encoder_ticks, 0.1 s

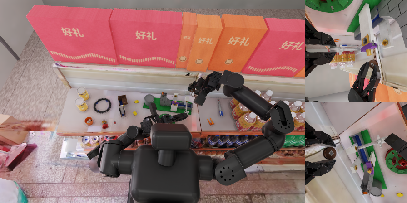R joints -119 -60 106 -108 4 -18 63, 508 -168 166, 40 24 -88, 30 88 38, 36. L joints -10 31 -41 -134 116 11 36, 350 -126 104, 42 -88 -22, -3 -25 97, 16. Camera -167 46 1088, 53 3 -85, 8 -100 1
690,1368,3258,825,2092,1838,2764,36,1929,2404,1586,519,3368,2175,2454,16

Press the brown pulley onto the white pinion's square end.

706,1400,3306,784,2226,1868,2709,26,1929,2404,1586,519,3368,2175,2454,0
